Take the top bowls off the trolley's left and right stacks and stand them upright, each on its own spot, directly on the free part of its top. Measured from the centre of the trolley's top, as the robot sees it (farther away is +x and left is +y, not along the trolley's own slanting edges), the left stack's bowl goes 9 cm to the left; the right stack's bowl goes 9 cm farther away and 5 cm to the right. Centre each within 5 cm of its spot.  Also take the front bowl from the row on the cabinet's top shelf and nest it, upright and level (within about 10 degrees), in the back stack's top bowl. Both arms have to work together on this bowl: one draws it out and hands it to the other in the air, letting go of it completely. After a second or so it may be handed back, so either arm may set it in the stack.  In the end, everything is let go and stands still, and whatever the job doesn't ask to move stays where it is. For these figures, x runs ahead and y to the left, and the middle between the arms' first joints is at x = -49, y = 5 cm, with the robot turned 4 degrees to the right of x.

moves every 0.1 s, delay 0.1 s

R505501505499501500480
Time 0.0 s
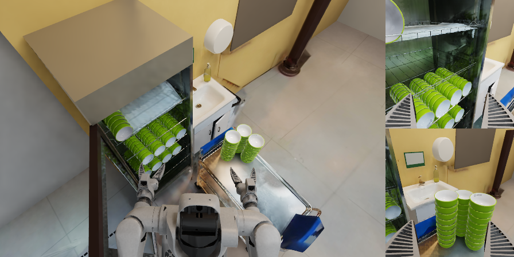C558 R572786363503538592600498497119e548734204 L444784369502537593600498499119e437730205

R509502511498501501480
R516502520496502502471
R519502526495503502482
R520500529496503502471
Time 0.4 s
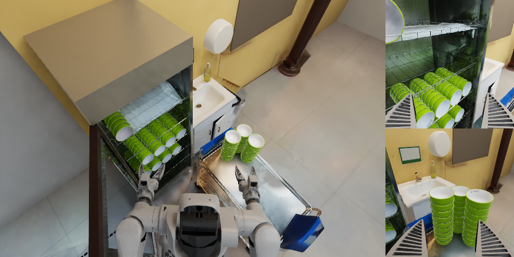C558 R577788367505543590600499495082e549744210 L444784369502537593600498499119e437730205

R520500530496503502482
R519500531496503502471
R519498532496503502482
R521499531496503502490
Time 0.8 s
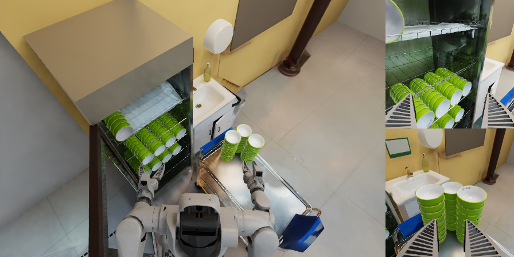C558 R586791377508551586600501490040e554765229 L444784369502537593600498499119e437730205

R521500531496503503500e521535567
R520500531496503503500e522527567
R523500531496503501500
R523500530496503501500
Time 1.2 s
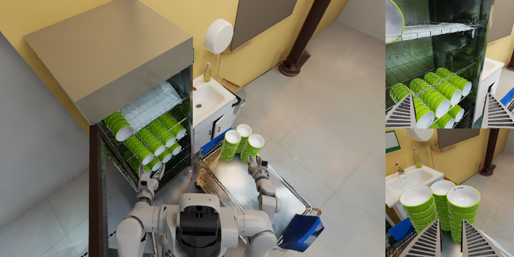C558 R594792386509556582599504486035e561777251 L444784369502537593600498499119e437730205

R527502528494503501500
R530504529493504501500e563492544
R534503532493504500500e555490548
R536501533494505500500e543488548
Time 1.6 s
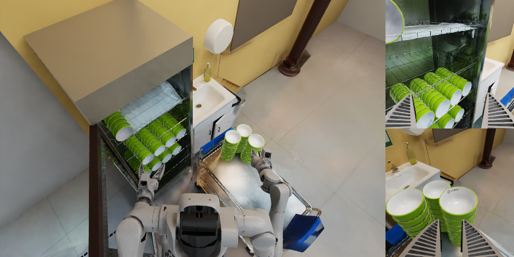C558 R602795397510563577598507482035e582778267 L444784369502537593600498499119e437730205

R530500532495504501500
R524501530495503501500
R520502527496502501500e526485529
R514500518e526485511
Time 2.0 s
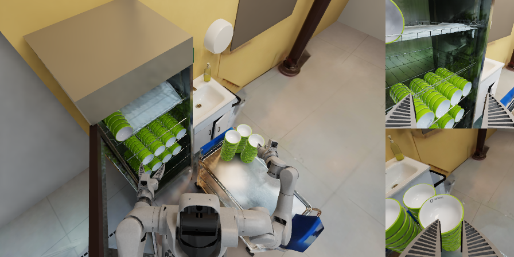C558 R613797408512569571597508477035e594774283 L444784369502537593600498499119e437730205

R513502514
R508506513
R509506513e519488500
R507504511499501500500e522485498
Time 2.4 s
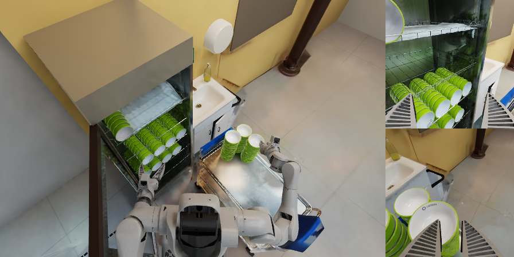C558 R617798414512570571597507476035e601770285 L444784369502537593600498499119e437730205

R507504507
R507503505
R504502506e514489495
R503502506e517487494
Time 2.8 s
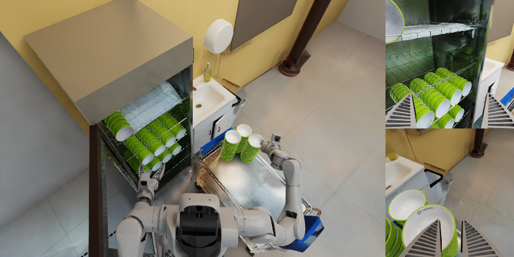C558 R620800416513570570597507475035e606766285 L444784369502537593600498499119e437730205

R504503503
R502504503
R501504504
R502502503e508493498
